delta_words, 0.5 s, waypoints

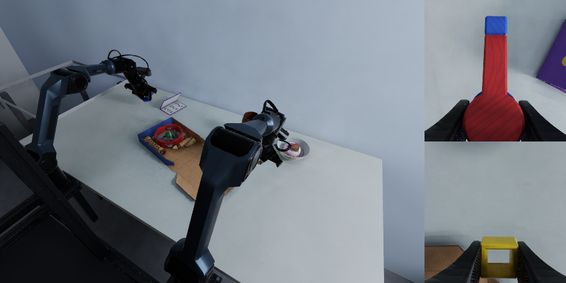R 174 581 547, 2 97 23, 62 17 -77, 26. L -343 573 973, 9 93 37, 96 2 -28, 39. Camera 657, 0 67 74, 100 0 0

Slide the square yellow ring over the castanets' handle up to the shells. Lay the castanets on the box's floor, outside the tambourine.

R left 186 up 95 away 20 tipaway 14 cw 9 tipleft 31 close 13 L right 82 up 94 near 114 tipaway 14 cw 32 tipleft 4 close 13
